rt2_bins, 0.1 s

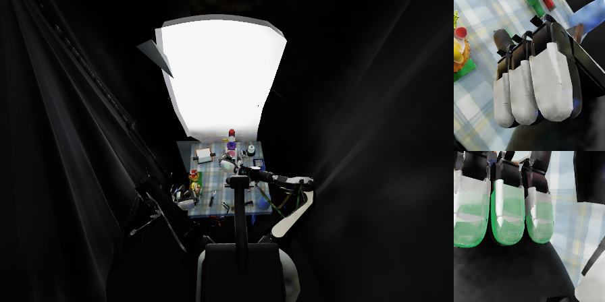R 525 5 112, 61 -4 -79, -6 -100 0, 75, tips 46 128 71, 58 31 86, 27 85 -5, 45 78 -12, 57 80 -32. L 326 238 94, 74 -17 -65, -22 -97 0, 81, tips 32 -127 75, 38 -22 85, 18 -76 6, 34 -76 -8, 49 -75 -21. Camera -171 38 1256, 55 -1 -84, -1 -100 0

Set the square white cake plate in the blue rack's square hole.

0 131 127 128 127 128 128 37 128 128 128 128 128 128 128 128 128 128 128 128 128 128 128 128 128 128 128 128 128 24 128 128 128 128 128 128 128 128 128 128 128 128 128 128 128
